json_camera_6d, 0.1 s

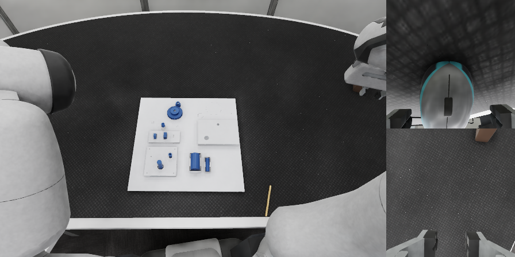R 539 -105 747, 0 52 86, 96 24 -14, 28. L -540 231 768, 25 94 24, 94 -29 18, 76. Camera 809, 0 -51 -86
{"right": {"position": [0.539, -0.105, 0.747], "rotation": [0.275, -0.823, 0.497, 0.961, 0.238, -0.138], "gripper": 0.028}, "left": {"position": [-0.540, 0.231, 0.768], "rotation": [-0.236, -0.178, 0.955, 0.939, -0.294, 0.177], "gripper": 0.076}}

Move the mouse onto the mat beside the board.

{"right": {"position": [0.539, -0.105, 0.747], "rotation": [0.275, -0.823, 0.497, 0.961, 0.238, -0.138], "gripper": 0.029}, "left": {"position": [-0.543, 0.238, 0.774], "rotation": [-0.242, -0.173, 0.955, 0.936, -0.302, 0.183], "gripper": 0.078}}
